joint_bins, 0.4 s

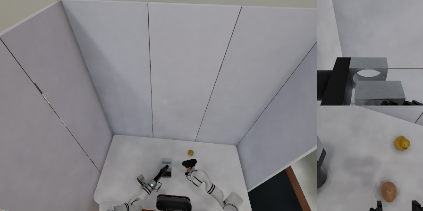R joints 29 106 -120 -103 16 90 39, 376 -185 95, 43 -7 -90, 18 -97 16, 55. L joints -15 -109 158 63 126 -51 104, 381 0 186, 76 -65 2, 0 2 100, 8. Camera -70 64 1353, 67 0 -74, 1 -100 1

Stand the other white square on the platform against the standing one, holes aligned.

127 136 122 164 119 97 128 230 122 124 127 116 129 124 121 0
